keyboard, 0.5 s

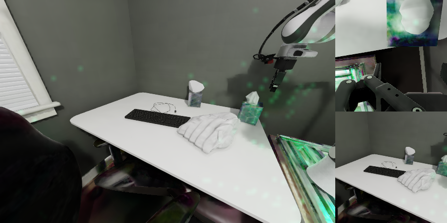R 600 160 616, -3 100 3, 62 0 78, 86. Camera 390, 0 44 90, 100 -1 0

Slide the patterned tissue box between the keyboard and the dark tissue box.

> d29 f59 s2 j1 x27
